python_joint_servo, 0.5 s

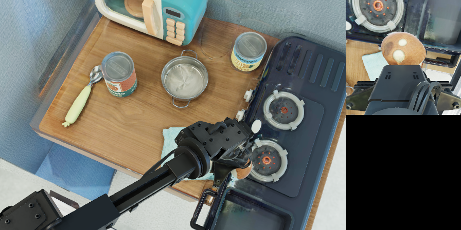R joints -27 2 23 2 65 49, 264 -126 108, -3 0 -100, -97 -23 3, 17. Camera 103 -118 771, 29 15 -94, 44 -90 0
arm.servo_j([-0.463, 0.035, 0.398, 0.027, 1.135, 0.847])
arm.gripper.move(0.017)

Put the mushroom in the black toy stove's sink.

arm.servo_j([-0.726, 0.038, 0.498, 0.038, 1.031, 0.684])
arm.gripper.move(0.003)
